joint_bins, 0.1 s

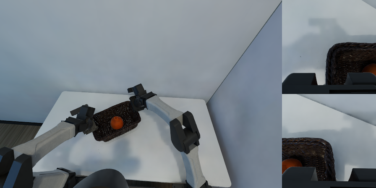R joints 35 127 105 -35 -5 9, 422 16 92, 41 39 -83, 49 -86 -16, 16. L joints -13 77 42 -28 -17 -41, 278 259 84, 49 18 -85, 50 -86 11, 14. Camera -52 -34 834, 65 2 -76, 5 -100 2

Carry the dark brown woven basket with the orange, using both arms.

128 129 142 115 127 127 0 128 125 138 115 128 128 0
